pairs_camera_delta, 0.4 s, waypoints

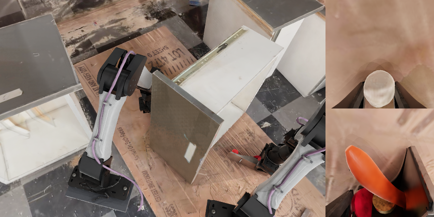R 390 218 992, -29 41 86, -50 70 -50, 56. L -42 11 1129, 10 45 89, 99 -15 -3, 28. Camera 991, 0 -52 -86

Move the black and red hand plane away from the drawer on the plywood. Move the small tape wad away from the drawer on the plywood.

R: position x=+11 y=+17 z=-15 rotation rx=+0.0 ry=+0.4 rz=+1.5 grip=-40 | L: position x=-5 y=+3 z=-2 rotation rx=+0.0 ry=-1.4 rz=+0.0 grip=-11
